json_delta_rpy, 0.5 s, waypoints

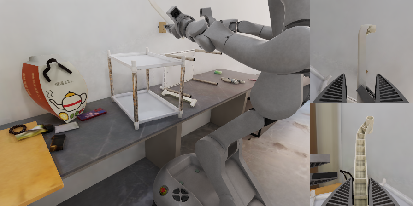R 486 -4 500, 56 83 0, 83 -56 0, 32. L 440 66 524, 90 -42 14, -39 -59 71, 63. Camera -281 782 503, 70 -59 -39, -65 -76 0

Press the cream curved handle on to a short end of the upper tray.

{"right": {"rotation": {"roll": 0.0, "pitch": -0.1, "yaw": 0.0}, "grip": 0.00}, "left": {"position": {"x": 68.5, "y": -32.8, "z": 14.5}, "rotation": {"roll": 0.1, "pitch": -0.1, "yaw": -0.4}, "grip": 0.42}}
